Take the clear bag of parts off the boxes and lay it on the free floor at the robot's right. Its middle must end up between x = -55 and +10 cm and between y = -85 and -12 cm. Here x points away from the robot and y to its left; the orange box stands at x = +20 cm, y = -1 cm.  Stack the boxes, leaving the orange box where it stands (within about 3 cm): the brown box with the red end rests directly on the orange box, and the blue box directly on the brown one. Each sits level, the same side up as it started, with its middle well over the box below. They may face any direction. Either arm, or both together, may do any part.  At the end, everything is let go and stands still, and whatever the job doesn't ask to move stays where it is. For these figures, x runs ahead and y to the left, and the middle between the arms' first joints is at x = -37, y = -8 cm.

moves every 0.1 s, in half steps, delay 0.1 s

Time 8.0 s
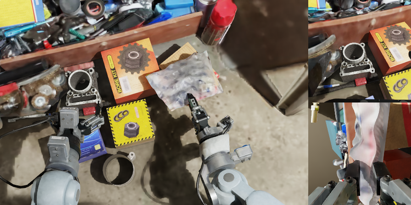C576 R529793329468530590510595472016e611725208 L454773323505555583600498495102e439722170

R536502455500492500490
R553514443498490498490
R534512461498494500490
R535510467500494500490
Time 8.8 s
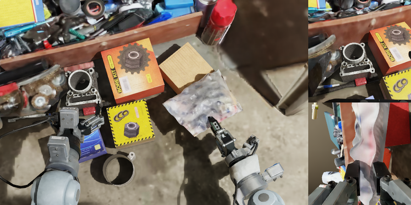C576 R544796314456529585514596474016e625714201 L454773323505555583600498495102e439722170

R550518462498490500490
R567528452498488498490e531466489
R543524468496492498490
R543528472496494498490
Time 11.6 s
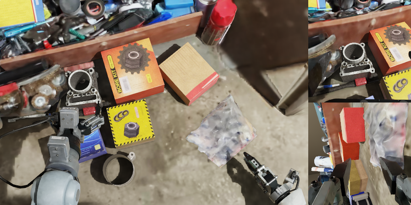C576 R570812289443529577518596477042e630708198 L454773323505555583600498495102e439722170

R507510493
R505510492
R505510492
R505510492
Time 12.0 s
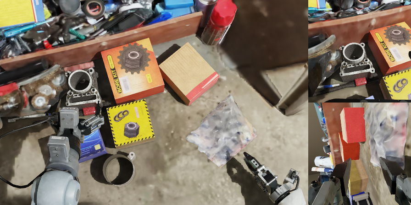C576 R570812288444530577518596477042e630708197 L454773323505555583600498495102e439722170

R505508494
R504506496
R504504498
R502504498
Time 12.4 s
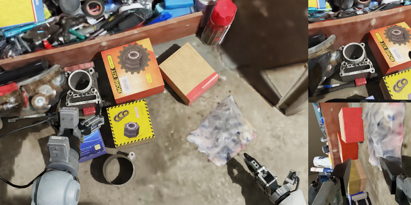C576 R570813288444530577518595476042e630708197 L454773323505555583600498495102e440723170

R502504498
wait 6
R495498510498498498500 L510504505499494494495
R490496519494498497500 L517510508495486487495
R478484538492496497500 L531514513494478479489
R471480550492494497500 L537516517492474477492e540524528
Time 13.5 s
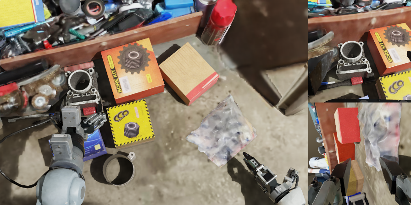C576 R570814289444535575521594471042e631707198 L456774324502557582600492503097e445725172

R468474559492494497500 L540518520492474475488e531522533
R466476561490494495500 L538516520492476477491
R464474563490494495500 L541518518492474475487
R464472565490494497500 L538516520492474473491e551518533
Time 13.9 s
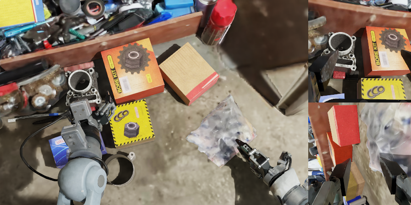C576 R564813299443544569525590464042e634705202 L463778327496562579594476523084e456729177

R464472563488494497500 L537518517492474475488e535516535
R466474563488494495500 L534516519492474477492
R464472565490492495500e495512528 L543518518492474475488
R466474563490492495500e491516529 L537518517492474475492e504514543
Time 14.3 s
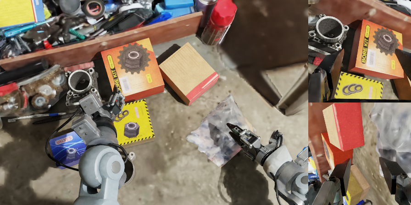C576 R558810310442554562531584456042e635706209 L470781330493567574582462543070e466733184

R466472567490494495500 L537518517492476475488e486514547
R466474565490494495500 L541518518492476477491
R466474567490494495500 L543520518492474477487
R468478563488494495500 L549520517492474475491e489512551
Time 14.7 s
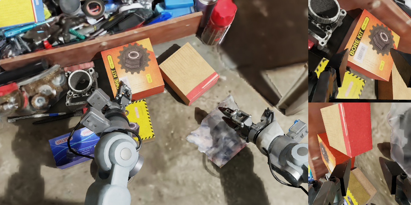C576 R552807321442562553537578449042e633709216 L477785333492573568563451560057e467735193

R470478566488494495500 L547522516492476477486e483510553
R476480568488494495500 L547522516492476479490
R484486569486494495500 L551524513492476477486
R489490571487494493500 L557526511492476475490e489506553
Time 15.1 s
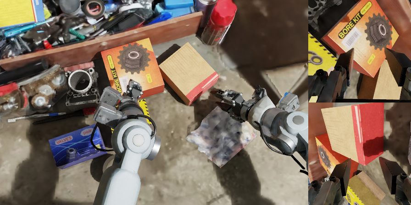C576 R547805333443570544542570443042e629713227 L487790336492578562541446573042e467737203

R495492572487494493500 L557528509490474477485e483504557
R499494572487492493500 L559528509490476479489
R510500571487494493500 L566530508492478477484
R514502570485496493500 L568534502492476477489e491498551
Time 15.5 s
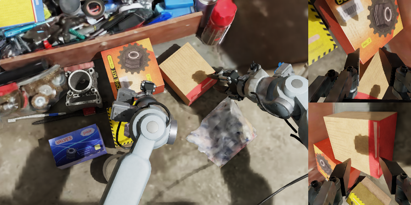C576 R546804345444577532549561438042e623716242 L499796337496583556515445582025e466737213

R512502545490498495500 L544522502495486487493e478498544
R510500541492496495500 L538518505497490492490
R513506533490496495500 L538520503495484487491
R510500543492498495500e483480559 L544522500495486486494e501496530
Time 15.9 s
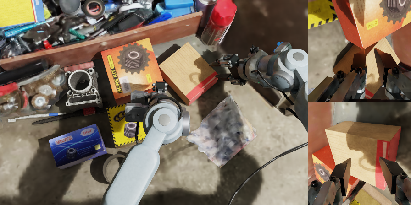C576 R548805354446581524553554434042e617716254 L508801338499585552498448585012e465737220

R509500529494498495500e494478546 L526514502499492492500e494498526
R508502521496498496500 L520512502498494496492
R506502517496498498500 L520510502497492494492
R505502514 L522508502497494494500
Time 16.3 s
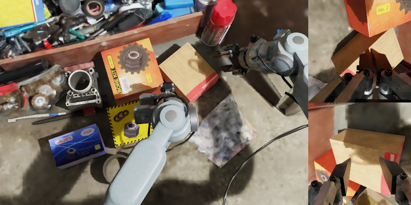C576 R549806359448583520555550433042e614713262 L514804338501587550488451586002e466737224

R505500514496498498500 L516506501498496496500
R503502512e499482528 L514506501500496496500
R503498514e504478526 L514506501500494496500
R511502513498500498500 L514506501498494496500
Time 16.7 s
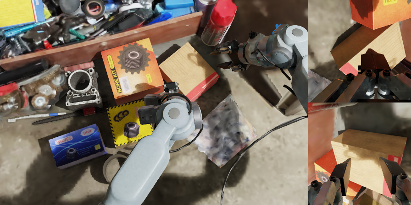C576 R549806361448584517556548433042e613711266 L518805338502587549483452586000e466736226

R509502511 L514506501
R501498508 L506502503
hold
hold
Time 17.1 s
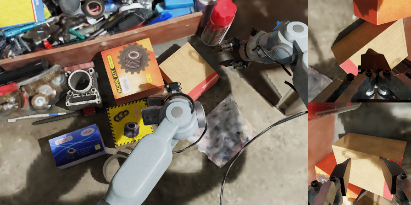C576 R550806363449584516556547432042e612710269 L519806338503587548480453586000e466736228

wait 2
R491518509500498498500 L495520510
R482538516 L490540519498498500500
R476550516498498500500 L486554521
R487550513 L488550519
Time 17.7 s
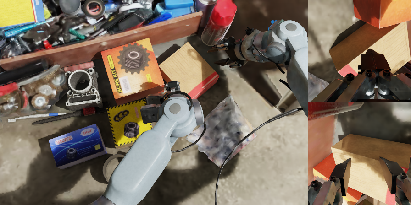C576 R547811365449584515557547433042e607710272 L519811340503588548479453586000e466736230

R497534510 L493536509
R499528506e484490521 L495528506
R498528504e484490521 L499526508
R500528502 L499528506
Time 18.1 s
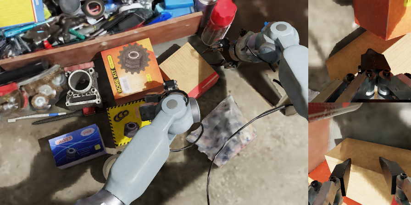C576 R545818366448584515557547433042e601710277 L517818343502588548479454586000e465735234

R500520500 L498520504
R498510498 L504508504
R492502495 L511502509
R489500491 L513498513
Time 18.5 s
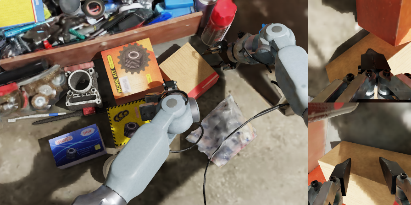C576 R544821366449585515558546432042e598710278 L518821343502588547479454586000e465734236

R487500489 L511500511
R489500489e516494499 L511500511
R489500489e514490503 L511498509
R491502489 L511494509
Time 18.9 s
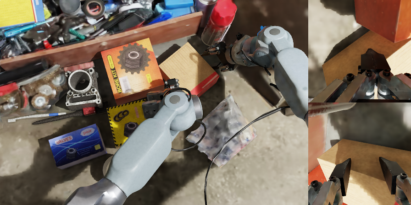C576 R543821365450585516556546432042e600710277 L519822345501588547479454586000e465733240

R489502491 L511492507
R489502491 L509492507
R489502491 L509492507
R489502491 L509492507
R489502491 L509492507
R491500493 L509492507
R491500493 L509492507
R491502493 L509492507
R487502489 L513492509
R483502486 L515492511
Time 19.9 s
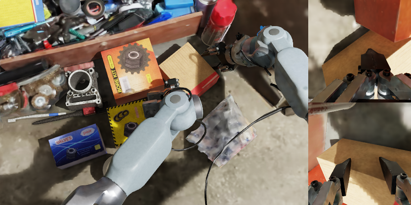C576 R543821365450585516557546432042e601709278 L519822345501588547479455587000e465733241

R481500484 L517492512
R482488482 L517478508
R484474478 L522462506
R477444484500496504500 L525432510504502496500
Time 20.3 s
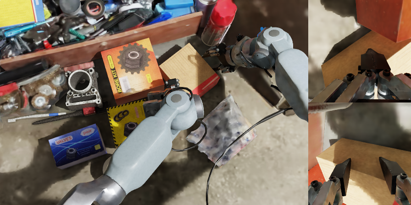C576 R544820363451586515557545432042e604709276 L519822344500589545479456587000e464732242

R475418490501496506500 L528406519506502497500
R469402491503496506500 L532390519507500495500
R465398487503496506500 L533386517507504491500
R461432486501494506500 L530420519507504493500
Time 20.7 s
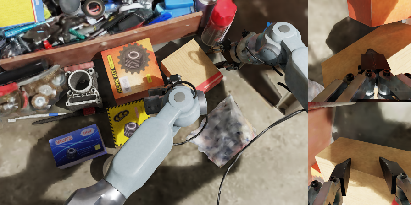C576 R546804362452586516557544431042e613706272 L520806343501589545480456588000e464733239

R457468488501494506500e495516487 L528454521509504495500
R455490484499494506500e485524489 L524474518506504497500
R455490484499494508500 L524474518506502497500
R455490484499494508500 L524474518506502497500
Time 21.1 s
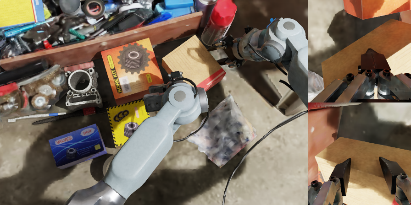C576 R546801362453587517557544431042e615706270 L521804344502589545480456587000e464733239

R455490486499492508500 L522472518506504497500
R455490486499492508500 L522472518506504497500
R455490486499494508500 L522472520506504497500
R457492486499494508500 L524472520506502497500
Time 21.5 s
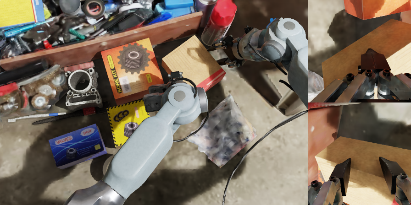C576 R546801362453587517557545431042e615706270 L521804344502589545480456587000e464733239

R457492486499494508500 L524472518506502497500
R457492484499494508500 L524472518506504497500
R457492484499494508500 L524472518506504497500
R457492484499494508500 L524472518506504497500
R457492486499494508500 L524472520508502497500
R457492486499494508500 L524472520508502497500
R457492484499494508500 L524472518506504497500
R457492484499494508500 L524472518506504497500
R457492484499494508500 L524472518506504497500
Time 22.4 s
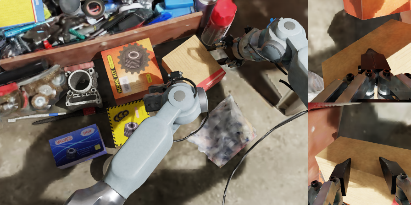C576 R546801362453586517557545431042e615706270 L520804344502589545480456587000e464733239

R457492484499494508500 L524472518506504497500
R457492484499494508500 L524472518506504497500
R453466484499500508500 L518448522506510497500
R451442483499508508500 L510422525506518497500
R427438487503512508500 L487420533511522495500
R405450487503512508500e478536478 L467432533511522495500e452496498
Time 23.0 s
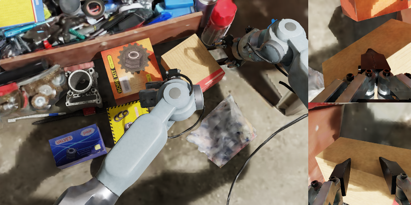C576 R544796362454587520552544427042e617707268 L518799345505589545486456589000e459733240

R402466479501506508500e466542481 L470452523506518497500e464498495
R397476482499504510500 L468462523506514497500
R393482484499504508500 L464470521507514495500
R387484484501504508500 L458472520507514495500
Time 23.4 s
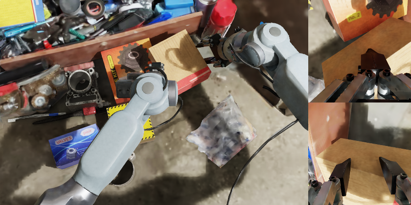C576 R534793362456587525544545422042e612712266 L506795347510589545495456589000e449732239

R387486482501504508500e444536497 L458474518507514495500
R387486482501504508500e440536496 L460476518505514494500
R387482484501504510500 L462476521507514495500
R389480486501504508500 L464474521507514495500
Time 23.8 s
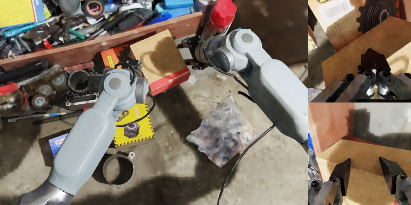C576 R519794361459586529537545419042e602717266 L490795349514589543503456590000e437729237

R387480486501504508500 L462476521507516495500
R391480486501504508500 L466476519505514494500
R417482488501500508500 L495478516505510494500
R427492487501498508500 L505488514505508494500
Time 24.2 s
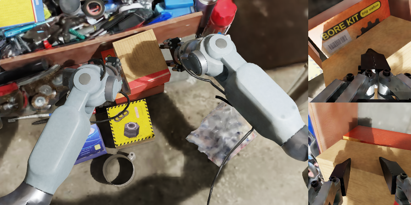C576 R508793361460586532532545417042e595720267 L479794351516589543509456589000e430727236

R433500488501498506500 L511496511505510492500
R427500487501498508500 L505498513505508492500
R435498486499498508500 L511496511505508492500
R447494485499496506500 L521490508505506494500
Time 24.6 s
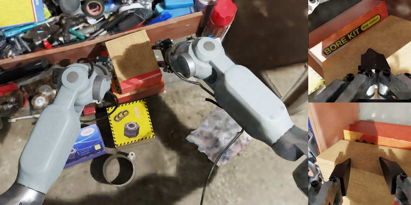C576 R503796361461586533529546416042e591721267 L473797352518589542511455589000e427726236

R453496488501496506500 L530492507505506494500
R459498490501496506500 L535496509505506492500
R459500486499494506500 L535500507505506494500
R459500486499494506500e495496508 L537500507505504494500
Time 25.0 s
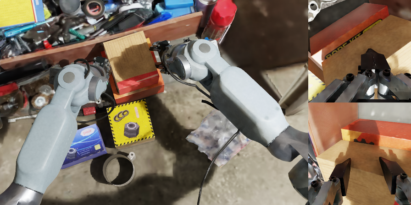C576 R501798361462586534529546416042e589722267 L472799352518589542512455589000e427726235

R461502486499494506500e495496508 L541500508505504494500
R463504487499494506500 L543498508505504492500
R465500485499494506500 L544492506505506492500
R465496483499496506500 L542490504505506492500
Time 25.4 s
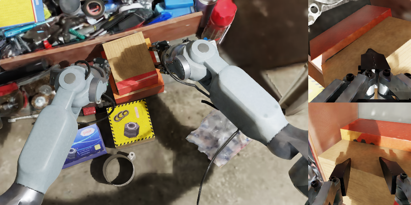C576 R501800362461586534529546416042e589721268 L471801352518589543512455589000e427726235

R465496483499496506500 L540488504503506492500
R465496483499496506500 L538488503503506494500
R465496483499494506500 L538488503503506494500
R465496483499494506500 L538488503503506494500
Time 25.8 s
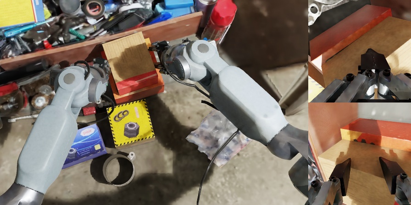C576 R501800362461586534529546416042e589721268 L471801352518589543512455588000e427726235

R467496483499496506500 L538488503503504494500
R467496483497496506500 L540488504503504494500
R467496483497496506500 L540488504503506494500
R467496483497496506500 L540488504505506494500
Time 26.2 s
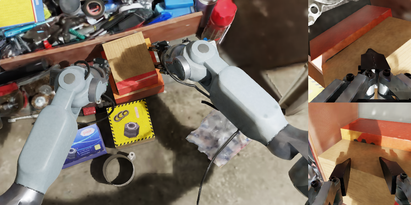C576 R500800362461585534529547416042e589721268 L471801352518589543512455589000e427726235

R467494483500496504500 L540488504505506494500
R467496483500494504500 L540488504503506492500
R467496483499494506500 L540488504503506492500
R467494483497494506500 L538488503503504494500
R467494483497496506500 L538488503503504494500
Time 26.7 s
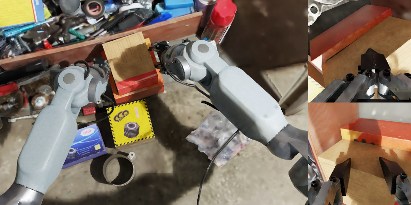C576 R500800362461585534529547416042e589721268 L471801352518589543512455588000e427726235

R467496483497496506500 L540488504503506494500
R467496483500496504500 L540488504505506494500
R467496483500496504500 L540488504505506494500
R483496486497496506500 L524492500503506494500
R499498492497496506500 L508496497503506494500
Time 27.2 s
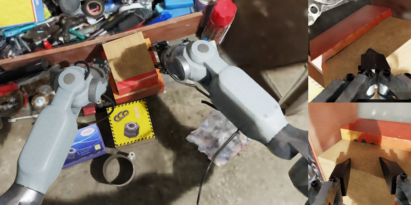C576 R500800362461585534529547416042e590721268 L471801352518588543512455588000e427726235

R524492496500496504500 L491500491503504494514
R548484502 L473502485502502496505
R565474496500500500514 L454492474498498498510
R569468488500502500514 L447482465496496498507
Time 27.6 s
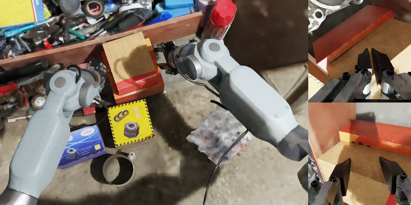C576 R508797360458585532530546417046e597720266 L466801349522588543512454588005e423725231

R564466480500500500510 L449474463498496498507
R557470467502500500527 L462484454492492495522
R552472457502502500525 L473494447487488491520
R547478446500502502517 L479496446485486489515e497504466
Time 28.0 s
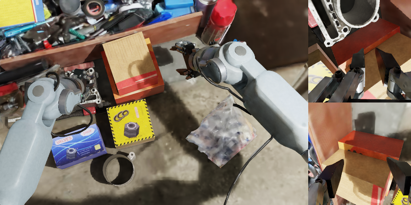C576 R520792354458585532530546417076e608718260 L458798340523589539505459591028e417723224

R529482469500500502505 L483498466490490495505e504506476
R533482471502500500522e528500462 L489500467489490493519
R540478459502500500521e537498451 L490504451483486488518
R542484458500502500515 L482506452485484491513
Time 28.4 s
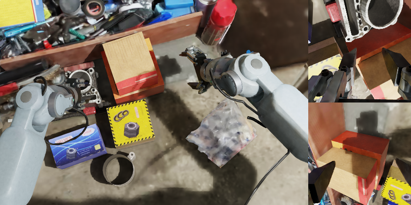C576 R526789347457585532530547417092e615717253 L456798332525591533496467594041e417723220

R522490482 L481506448483484490522
R506494499 L482506436479480486519
R504496502 L484504458487486491513
R504496502 L484506454485486493522
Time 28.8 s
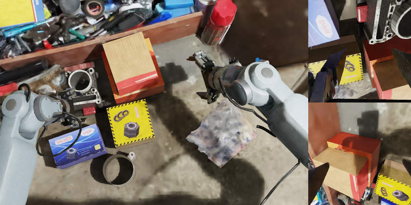C576 R529787342457585532530547417101e619717249 L452799321529592524482480596065e416723214

R506498505 L483506440479482488519
R506498505 L482506454485486491514
R506498505 L478508456491490493519
R506498505 L477510444489490493516
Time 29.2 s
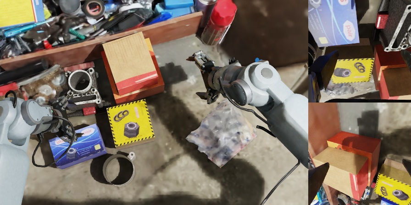C576 R529787342457585532530547417101e619717249 L450800312534593517472492596087e415722210

R506498505 L475514439486488495511
R506498505 L484508460492492495500
R506498503 L487508469
R504498502 L484508472
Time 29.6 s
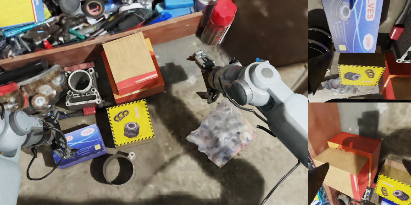C576 R529787343457585532529547417101e619717248 L446802302536592513466500594100e413721203

Re492508495 L486510475
Re493508493 L488508481
L491506485
L493504487e509504487
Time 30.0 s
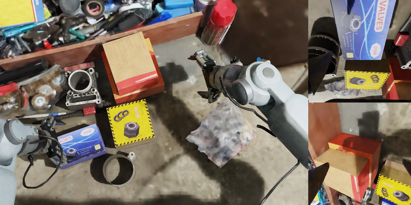C576 R530787343458585532529547416101e618717248 L443804298536592513466500594100e413720199

L493502487e511506487
L495504486
L493504487
L495504491
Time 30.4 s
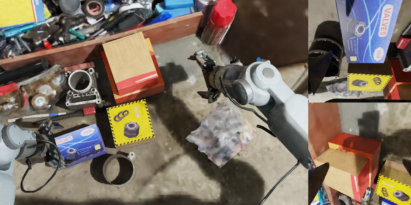C576 R530787343458585532529547417101e618717248 L442805295536592513466500594100e414720197

hold
hold
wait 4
L506520503498500500500
L511542507498500502500
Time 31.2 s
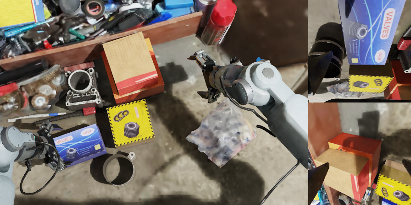C576 R530787343458585532529547417101e618717248 L442806295536592513466500594100e414720196

L518556506
L520556504
L518554504
L516552503e533522513
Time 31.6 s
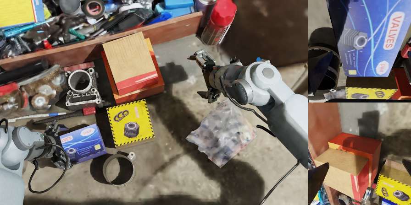C576 R530787343458585532529547417101e618717248 L445816296536593513466500594100e418723199

L510544501e529518509
L506536501
L498520502500498500460
L502508500500500500460
